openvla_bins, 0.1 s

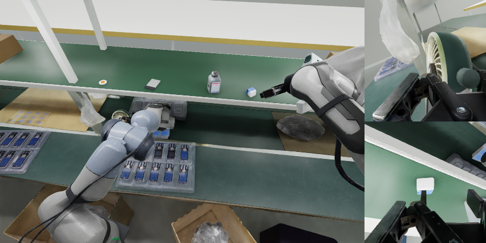R 369 -122 727, -28 10 96, -90 33 -30, 60. L -394 -35 1161, -99 -15 7, 14 -48 87, 45. Camera 987, 2 -67 -75

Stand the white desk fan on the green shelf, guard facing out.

135 136 120 128 128 128 173 129 129 127 129 128 128 13
